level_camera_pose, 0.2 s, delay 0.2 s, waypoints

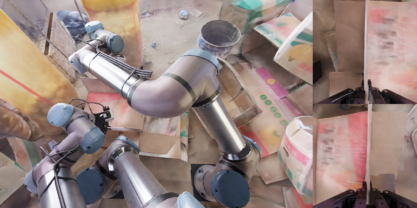R -267 655 469, 5 96 -27, 3 27 96, 5. L -275 682 181, 15 98 11, 7 -12 99, 5. Camera 941, -2 90 43, 100 2 0
R433664367505596473503527596005 L431671295515598511507488599005

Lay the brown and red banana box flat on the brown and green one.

R434665367506596472503527596001 L431671295515598511507488599000
